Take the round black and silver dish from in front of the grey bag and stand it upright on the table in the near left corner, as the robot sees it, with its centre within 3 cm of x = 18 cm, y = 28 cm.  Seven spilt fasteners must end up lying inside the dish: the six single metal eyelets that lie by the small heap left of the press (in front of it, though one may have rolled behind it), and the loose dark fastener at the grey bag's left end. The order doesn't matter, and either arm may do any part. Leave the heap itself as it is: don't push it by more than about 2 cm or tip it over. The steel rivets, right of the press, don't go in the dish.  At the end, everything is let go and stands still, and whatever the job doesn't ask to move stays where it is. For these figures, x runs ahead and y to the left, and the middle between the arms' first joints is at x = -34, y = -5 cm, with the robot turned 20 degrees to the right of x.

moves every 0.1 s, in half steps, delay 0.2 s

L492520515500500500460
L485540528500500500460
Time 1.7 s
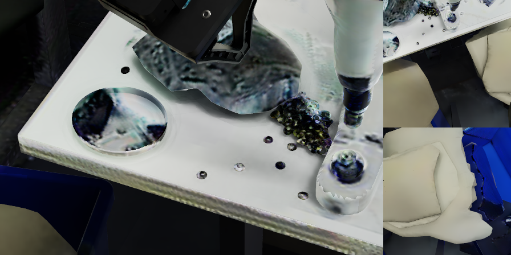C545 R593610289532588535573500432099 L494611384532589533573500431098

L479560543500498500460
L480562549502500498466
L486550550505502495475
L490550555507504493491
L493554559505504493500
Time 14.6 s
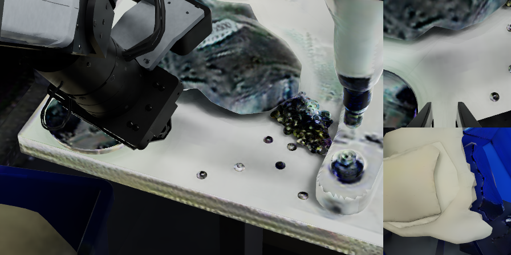C545 R593610289532588535573500432099 L488679425532587537576500435020

L538470500519492492500
L534476502519494492500
L529480507519494492500
L519478510517494494500
L513484511514494496500
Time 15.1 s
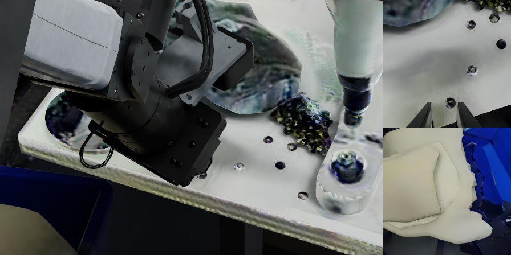C545 R593610289532588535573500432099 L496683420533586538576499435020

L512488513510496497500
L507492509508496499500
L505500505506498499500
L504504504504498500500
L504506504
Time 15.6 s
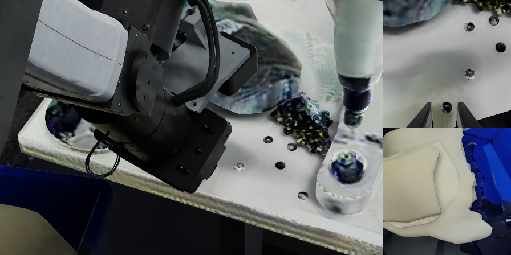C545 R593610289532588535573500432099 L497684420533586539577499437020

L504506502504498500500
L504506502504498500500
L504504502
L504504502502498500500
L504504500
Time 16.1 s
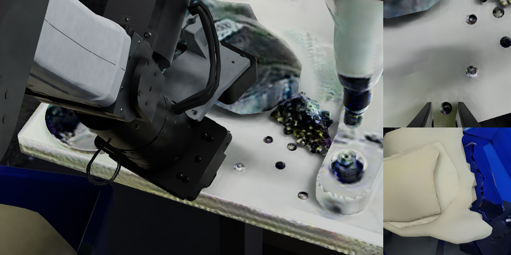C545 R593610289532588535573500432099 L496686419533586538577499437020

L504504498
L504504498
L504504500
L502504498
L502504498
L502504496
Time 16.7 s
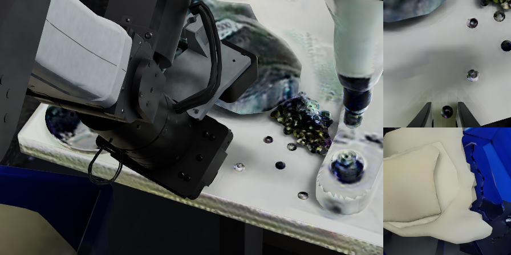C545 R593610289532588535573500432099 L497686420533586539578499437020

L500504496
L499504494
L499504494
L499504494
L497504494
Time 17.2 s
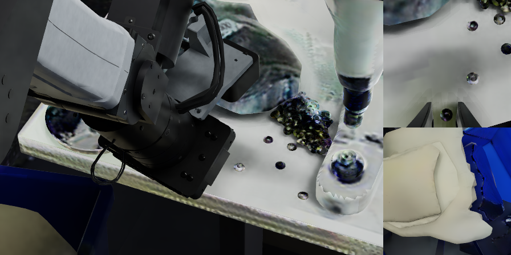C545 R593610289532588535573500432099 L497686420533586540578500437020

L497504494
L497504494498500502488
L497504494498500502488
L499504492498500500491
L499504492
